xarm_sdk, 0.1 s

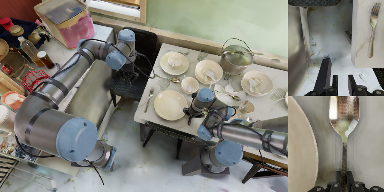R 260 -266 20, 3 -1 -100, -27 -96 0, 11. L 375 149 233, -14 4 -99, -27 -96 0, 19. Camera -177 30 1049, 49 2 -87, 5 -100 0
right.set_servo_cartesian([260.3, -265.7, 19.8, 179.9, -1.9, -15.8])
right.set_gripper_position(106)
left.set_servo_cartesian([375.2, 149.5, 232.8, 179.9, 8.1, -15.6])
left.set_gripper_position(180)

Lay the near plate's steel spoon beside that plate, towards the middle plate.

right.set_servo_cartesian([260.1, -265.9, 16.5, 179.8, -1.9, -15.8])
right.set_gripper_position(251)
left.set_servo_cartesian([375.1, 149.4, 232.7, 179.9, 8.1, -15.6])
left.set_gripper_position(185)
